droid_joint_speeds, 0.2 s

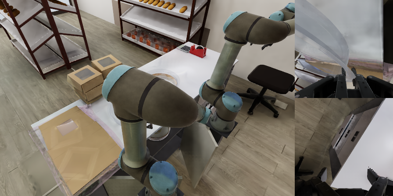R joints -10 -81 85 -95 -72 -39, 113 -891 689, 31 -6 -95, 83 50 24, 88. L joints 10 -89 132 -88 -51 -169, 333 151 489, 51 66 -55, -86 42 -30, 15. Camera -142 542 1275, 51 -52 -68, -71 -70 0

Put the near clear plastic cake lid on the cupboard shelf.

[0.00, 0.00, 0.00, 0.00, 0.00, 0.00, 0.00, 0.01, 0.02, 0.02, -0.04, 0.03, 0.03, 1.00]
